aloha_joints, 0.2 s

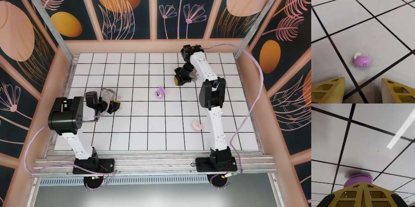R joints 12 146 141 -88 -23 82, 449 -137 79, -14 36 -92, -94 -34 1, 0. L joints 2 106 30 36 32 21, 377 233 17, 67 -50 -54, -58 -81 4, 38. Camera -164 1 953, 48 -1 -88, -2 -100 0
[0.033, 1.846, 0.519, 0.629, 0.563, 0.369, 0.40, 0.214, 2.547, 2.462, -1.540, -0.396, 1.433, 0.00]

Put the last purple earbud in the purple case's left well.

[0.012, 1.886, 0.568, 0.668, 0.561, 0.365, 0.41, 0.214, 2.547, 2.462, -1.540, -0.396, 1.433, 0.00]
